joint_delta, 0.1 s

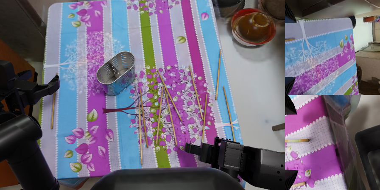R joints 27 -61 17 -152 67 -17 89, 167 -206 30, 17 -4 -99, 28 96 0, 94. L joints -1 8 15 -133 -34 71 -64, 469 319 117, 76 -25 -60, -29 -96 4, 94. Camera 151 10 769, 30 -3 -95, -9 -100 0

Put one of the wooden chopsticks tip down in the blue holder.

R504496502497505497498500
